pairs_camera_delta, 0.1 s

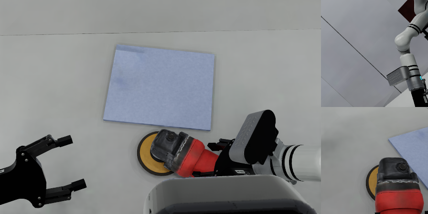R 93 106 920, -60 8 79, 47 -76 44, 63. L -132 83 678, 93 -29 23, 22 93 29, 63. Camera 922, 0 -50 -87

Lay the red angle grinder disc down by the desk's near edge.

R: position x=+4 y=+8 z=+4 rotation rx=-0.7 ry=+0.7 rz=-0.9 grip=+1 | L: position x=+0 y=+0 z=+0 rotation rx=+0.0 ry=+0.0 rz=+0.0
